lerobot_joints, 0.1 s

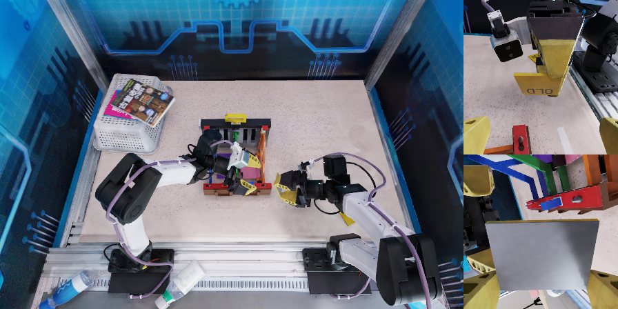R joints 7 62 22 -15 -60 49, 194 -134 129, 18 90 -41, -25 -36 -90, 61. L joints -36 103 49 24 64 20, 230 -54 152, -24 -94 -22, -97 21 14, 80. Camera -151 12 970, 49 1 -87, 0 -100 -1
{"right_j1.pos": 7.4, "right_j2.pos": 62.1, "right_j3.pos": 22.5, "right_j4.pos": -14.7, "right_j5.pos": -59.8, "right_j6.pos": 49.2, "right_grip.pos": 65, "left_j1.pos": -36.0, "left_j2.pos": 103.2, "left_j3.pos": 48.9, "left_j4.pos": 23.8, "left_j5.pos": 64.3, "left_j6.pos": 20.3, "left_grip.pos": 86}

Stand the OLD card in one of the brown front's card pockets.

{"right_j1.pos": 7.6, "right_j2.pos": 62.4, "right_j3.pos": 21.0, "right_j4.pos": -11.6, "right_j5.pos": -61.5, "right_j6.pos": 49.4, "right_grip.pos": 54, "left_j1.pos": -36.0, "left_j2.pos": 103.2, "left_j3.pos": 48.9, "left_j4.pos": 23.8, "left_j5.pos": 64.3, "left_j6.pos": 20.2, "left_grip.pos": 86}
